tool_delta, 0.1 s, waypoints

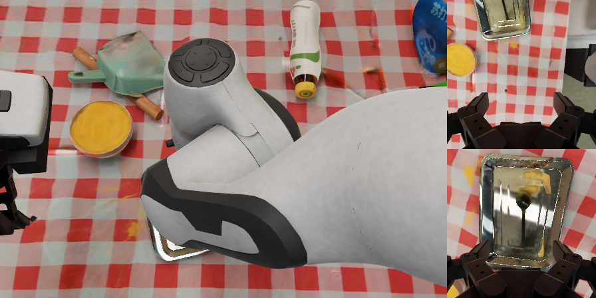R -25 732 284, -1 100 -1, 32 0 -95, 85. L -241 545 204, 3 100 -1, 8 -1 -100, 85. Camera 855, 0 91 42, 100 0 0

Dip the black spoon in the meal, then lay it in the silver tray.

R504505495501501500501
